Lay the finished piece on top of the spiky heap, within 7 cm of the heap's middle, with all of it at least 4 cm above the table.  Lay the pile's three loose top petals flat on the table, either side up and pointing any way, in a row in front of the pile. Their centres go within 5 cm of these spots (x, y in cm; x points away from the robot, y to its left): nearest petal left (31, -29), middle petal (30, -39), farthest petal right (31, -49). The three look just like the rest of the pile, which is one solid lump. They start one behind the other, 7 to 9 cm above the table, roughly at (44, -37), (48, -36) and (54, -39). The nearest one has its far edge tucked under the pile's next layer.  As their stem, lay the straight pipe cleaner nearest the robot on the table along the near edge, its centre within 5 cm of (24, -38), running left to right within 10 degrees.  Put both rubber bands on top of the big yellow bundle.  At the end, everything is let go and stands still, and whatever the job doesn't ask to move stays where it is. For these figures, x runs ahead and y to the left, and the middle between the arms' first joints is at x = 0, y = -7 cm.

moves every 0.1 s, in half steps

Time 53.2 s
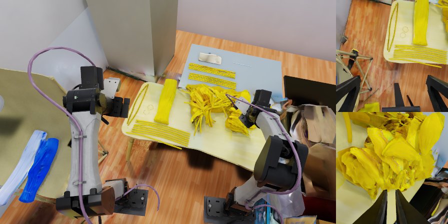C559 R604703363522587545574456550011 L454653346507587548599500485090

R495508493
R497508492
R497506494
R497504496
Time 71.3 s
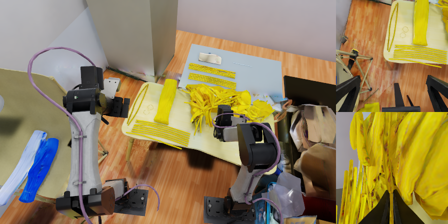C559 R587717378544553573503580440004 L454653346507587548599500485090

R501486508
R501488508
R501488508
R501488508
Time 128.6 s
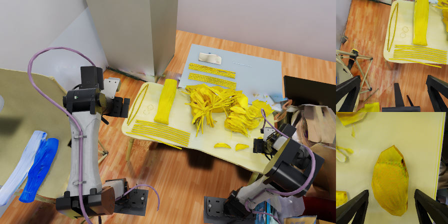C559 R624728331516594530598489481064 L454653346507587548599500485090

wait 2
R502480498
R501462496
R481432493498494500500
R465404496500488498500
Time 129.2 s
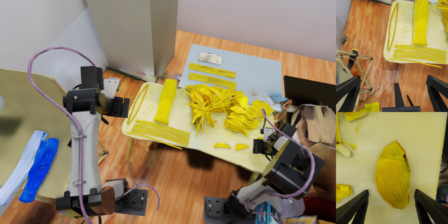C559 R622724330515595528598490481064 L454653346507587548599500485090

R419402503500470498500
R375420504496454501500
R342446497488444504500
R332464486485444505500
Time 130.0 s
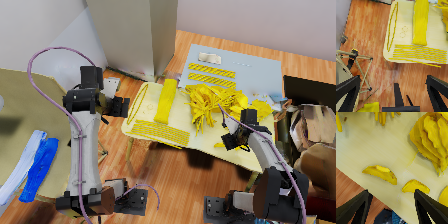C559 R575709334497596528591491541064 L454653346507587548599500485090

R351494494488452498500
R355494503489454498500
R356496513491454497500
R355498515493454497500
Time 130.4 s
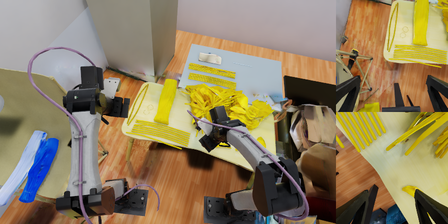C559 R549710334488597520574495568064 L454653346507587548599500485090

R355496515493454497500
R353496516494454499500
R351496516494452499500
R350498512492450499500
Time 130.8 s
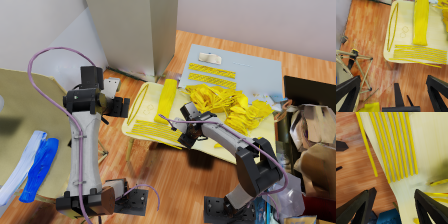C559 R524711338484598514552496585064 L454653346507587548599500485090

R354506511492452499500
R360512508490454500500
R380522509492470499500
R396526509494484499500
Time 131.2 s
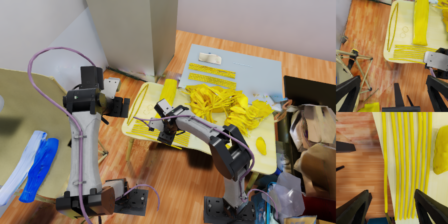C559 R500715342481598508532499595064 L454653346507587548599500485090

R420526505494494499500
R432524507
R452516506
R464512504
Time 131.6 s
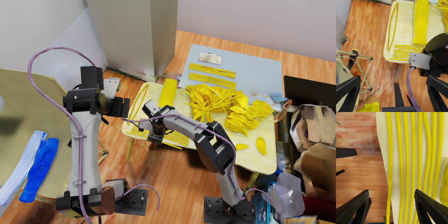C559 R489720344480598507529499596064 L454653346507587548599500485090

R481504497
R491500495
R497498492
R497496494
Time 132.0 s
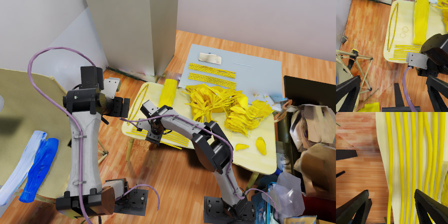C559 R488720344480598506530500595064 L454653346507587548599500485090

R497496494
R497496494
R497498494
R499502496
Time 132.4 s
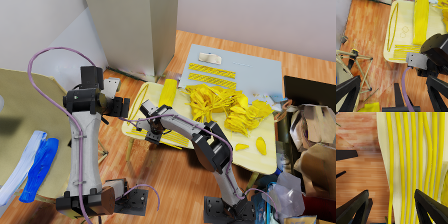C559 R487720344481598506531500595064 L454653346507587548599500485090

R499504496
hold
hold
hold
hold
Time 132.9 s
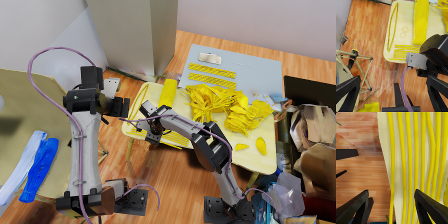C559 R487720343482598505531501595064 L454653346507587548599500485090

R496510503502500500460
R494522503502500500460
R492534503500500500469
R492542503500500500489
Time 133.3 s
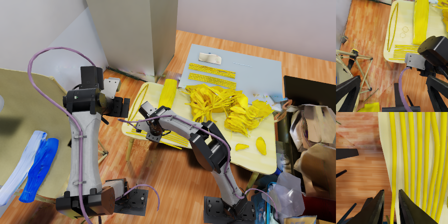C559 R487723343482598504531502595017 L454653346507587548599500485090

R493542505502500500494
R492538503
R496532503
R500528500
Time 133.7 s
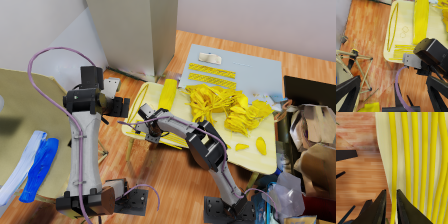C559 R485727343482598505530501595014 L454653346507587548599500485090

R504522499
R504518499
R506516499
R506514497
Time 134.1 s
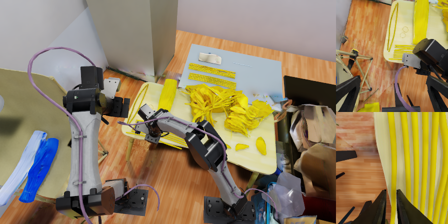C559 R485728344481598505530501595014 L454653346507587548599500485090

R506514497
R508514497
R508512497
R506508499
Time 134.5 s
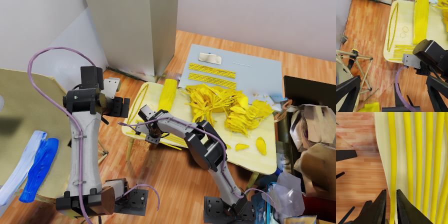C559 R485729343482598505530501595014 L454653346507587548599500485090

R502504502
R502504502
R502504502
R502504502
R502504502
R502504502
R502504502
R502504502
R502504502
R502504502
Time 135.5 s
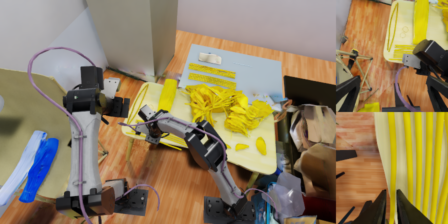C559 R485729343482598505530501595014 L454653346507587548599500485090

R502504502500500500486
R502504500500500500486
R504504497498500498495
R504504497498500500495
R504504497498500500495
R504504497
R504504497
R504504497
R504504497
R504504497
R504504497
R504504497
R504504497
R504504497
R504504497
R504504497
R504504497
R504504497
R503486493
R505466491
R528452483
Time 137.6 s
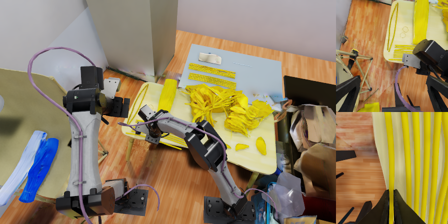C559 R485729344482598506531500595005 L454653346507587548599500485090

R551436478
R596428466500496500495
R626422468502494502495
R647418472505492505495
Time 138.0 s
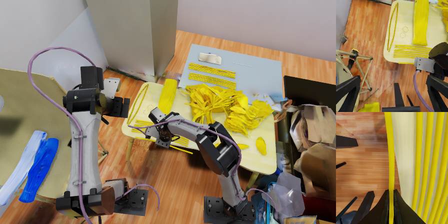C559 R502725336486599502531503595005 L454653346507587548599500485090

R648418476508490511495
R644430477508486513495
R644440473508482513495
R644456475508480511495
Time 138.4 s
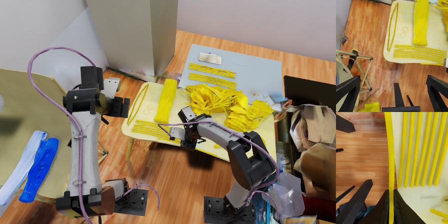C559 R530719332485599503531502595005 L454653346507587548599500485090

R646466475506480511495
R648474474506478509495
R649478470506476509495
R647480466505474507495
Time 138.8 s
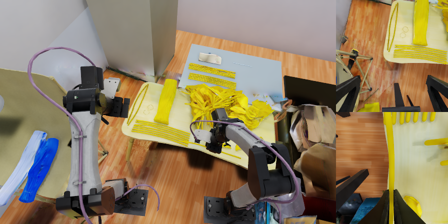C559 R557719328484599503531502595005 L454653346507587548599500485090

R644480465505472507495
R626480468505472507495
R613482470505472507495
R587488472503472508495
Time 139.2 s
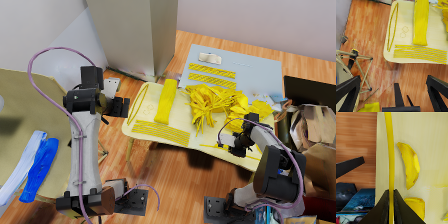C559 R581720324484599504527501596005 L454653346507587548599500485090

R570494479501474508495
R549500488501478508495
R538502494503484508495
R528506498505488507495
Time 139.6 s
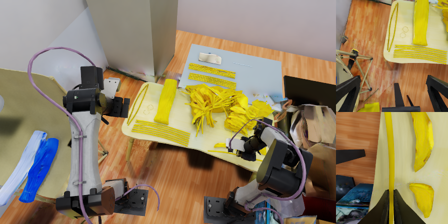C559 R591724320481598500521504598005 L454653346507587548599500485090

R527510504507490505495
R521510507507492505495
R515510508507494505495
R509504507507496503495
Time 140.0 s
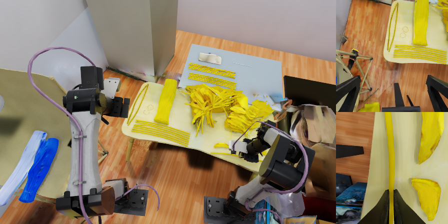C559 R595728321481598500518503598005 L454653346507587548599500485090

R507500505507496503495
R500494502505498505495
R498492500503498506495
R496490499
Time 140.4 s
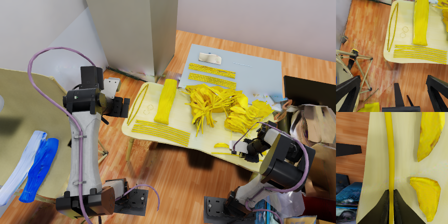C559 R596729321481598502518502598005 L454653346507587548599500485090

R496490499
R496490499
R496490499
R496490499
R496490499
R496490501
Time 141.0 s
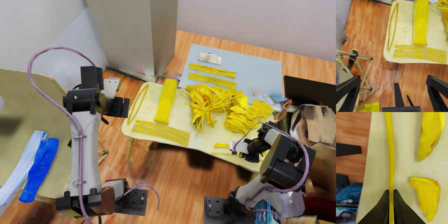C559 R596729321480598502517501599005 L454653346507587548599500485090

R496492501
R496492501
R496492501
R496494501
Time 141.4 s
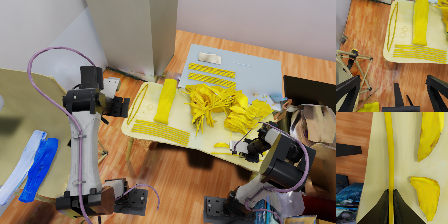C559 R595728321479598502517501599005 L454653346507587548599500485090

R498494500
R498496502
R500496502
hold
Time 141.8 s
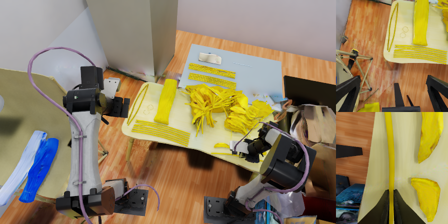C559 R595728321478598502517502599005 L454653346507587548599500485090

hold
R502498502
R505500503
R505500503
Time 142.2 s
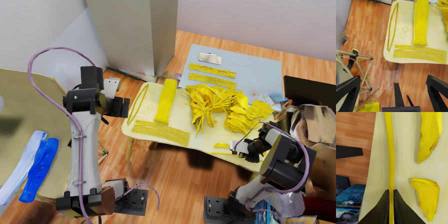C559 R595728321478598502517502599005 L454653346507587548599500485090

R505500503
R505500503
R505500503502500498519 L504518512498500500460
R504502501502500498519 L509538521496502501460
R504502501502500498515 L515574540492502501460
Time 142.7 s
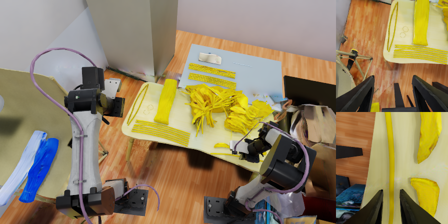C559 R595728321478598502517502599023 L455656347508588547599500485046

R504502501 L519598558488504502465
R504484501 L525622579486504504475
R506468501 L527630591489502506492
R514436502500504498500 L528634597491502506500
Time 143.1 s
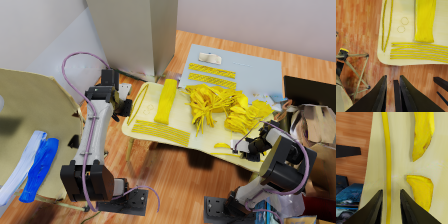C559 R596725322479598504517499599024 L459676356508593535598499480017

R520414499496510501500 L528634599493502505500
R530394495495522505500 L526630599495502505500
R533386493491530509500 L528632597495502505500
R528394487490534512500 L526622587495502505500
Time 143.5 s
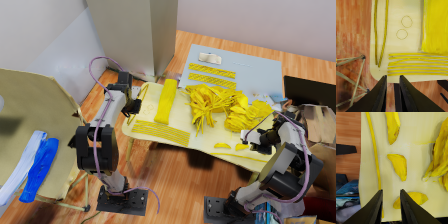C559 R604707327483598511527494596024 L464699369508596527597498478017

R520404487488534514500 L525612579494502503500
R507424483488530516500 L521586570498502502500
R504434485490526516500 L519566568500500502500
R497456484490520516500 L515544556
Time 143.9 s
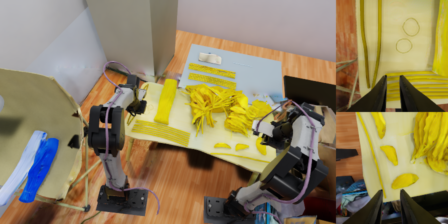C559 R609693327484598513541495591024 L467715378507597521597498476017

R496470486490516516500 L511538545501500504500
R490490489490510516500 L506524525
R489502492492506513500 L502512514
R489512494492504511500 L501506508
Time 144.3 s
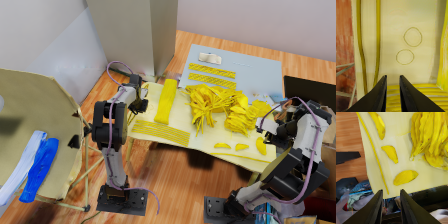C559 R609689326483598513545497589024 L468719382507597522597499476017

R491514495494502511500 L501504506
R493514497494502511500 L501504506
R493514497494502511500 L501504506
R496510499495502509500 L503504504
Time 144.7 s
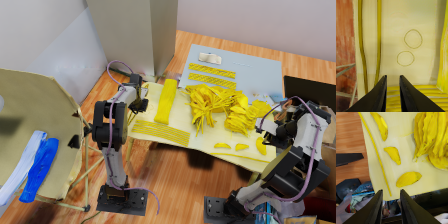C559 R609690326479597510546501589024 L468719383506597522597499476017

R496504501 L502506500
R498498500 L500504498
hold
hold
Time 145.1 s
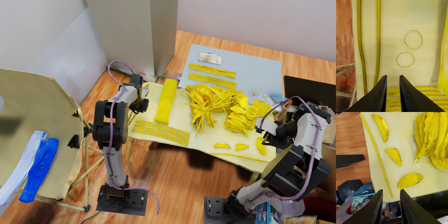C559 R608690326478597510546502589024 L469719383506597522597500476017

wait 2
L506520501
L513538504
L516550510
L516554512
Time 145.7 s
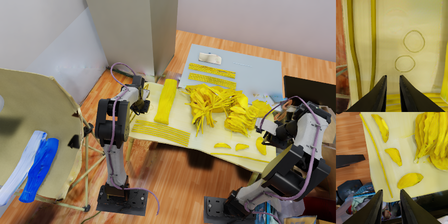C559 R608690326478597510547502588024 L470724384506598520597499476017

L512546512
L506538511
L503530508
L503524504
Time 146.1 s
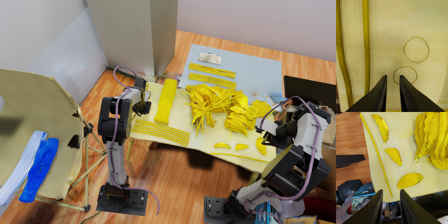C559 R608690326478597510547502588024 L471729386506598521597500476017

L502520500
L501518496
L501518492
L501518492
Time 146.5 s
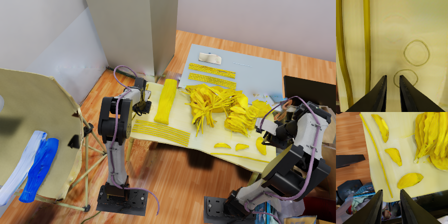C559 R608690326478597510547502588024 L471729386506597523597500476017

L501518492
L500518490
L500518490
L500518488
L500518488
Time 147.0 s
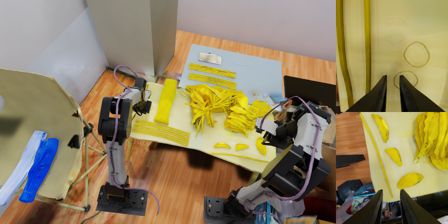C559 R608690326478597510547502588024 L471729387506597523597500476017

L500518488
L500516488
L500516488
L498518488
L498518488496500499483
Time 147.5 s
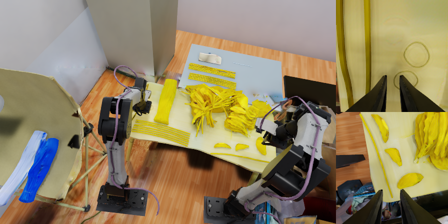C559 R608690326478597510547502588024 L471729387505597524597501476011

L498516488496500499483
L497518484494500499500
L499518482494500499500
L499518482494500499500
